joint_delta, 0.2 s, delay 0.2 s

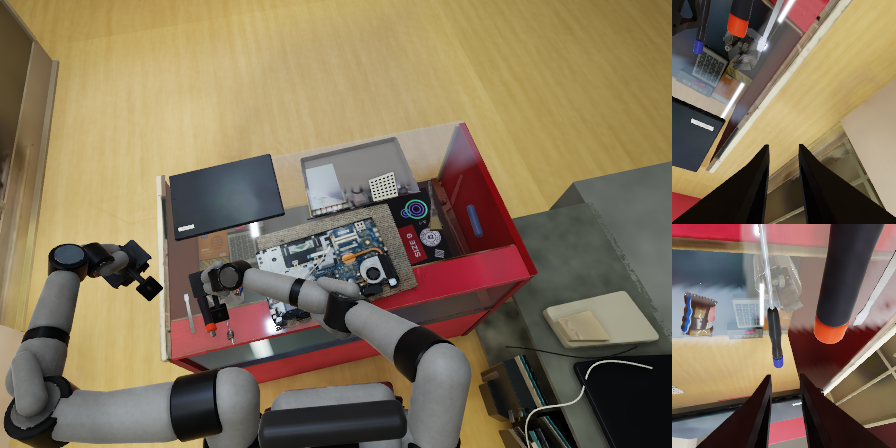R joints -35 -31 -66 -49 -92 -28 -57, 407 335 64, 36 26 -89, -30 94 15, 23. L joints -55 86 -51 -89 -30 -46 -57, 380 477 212, 11 13 -99, -73 68 1, 23. Camera -15 -18 1162, 47 -1 -88, -5 -100 -2

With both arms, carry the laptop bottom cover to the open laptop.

R491610507356558538439501 L500500500500500500500501
